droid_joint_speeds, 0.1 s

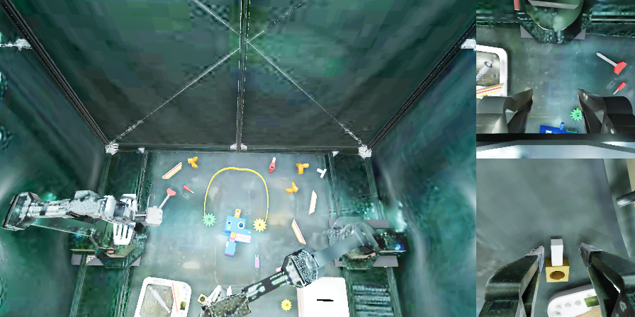R joints 24 59 -55 -6 79 -126, -231 100 20, 6 13 -99, -88 47 1, 35. L joints -3 -44 27 1 102 -4, 2 336 273, 1 -8 -100, 100 2 1, 52. Camera -226 20 1231, 44 -2 -90, 1 -100 2

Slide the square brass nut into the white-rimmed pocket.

[0.00, 0.02, -0.03, 0.00, 0.01, 0.00, 0.34, 0.00, 0.00, 0.00, 0.00, 0.00, 0.00, 0.01]
